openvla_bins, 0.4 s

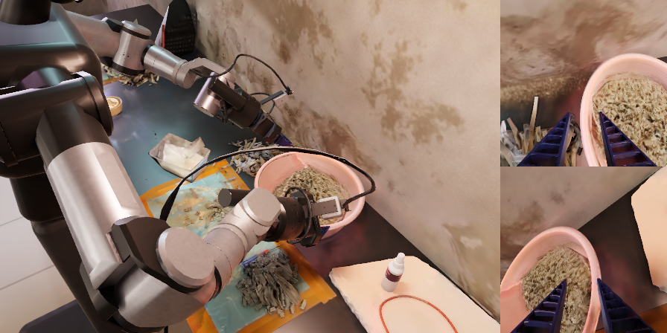R 179 125 914, 68 6 73, 19 95 -26, 40. L 120 -64 1119, 79 45 42, 21 45 -87, 39. Camera 839, 0 -73 -68

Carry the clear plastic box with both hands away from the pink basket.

107 90 139 121 122 106 100 89 108 130 116 106 119 98
